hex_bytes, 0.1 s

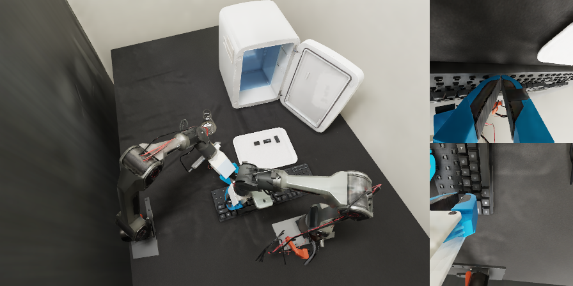R 44 898 230, -5 100 0, 30 1 -95, 14. L 95 924 310, 57 73 -38, 72 -22 65, 0. Camera 955, -1 88 48, 100 2 0

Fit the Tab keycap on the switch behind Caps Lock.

7D17E88218028097FEEF2800800800800800800FFF
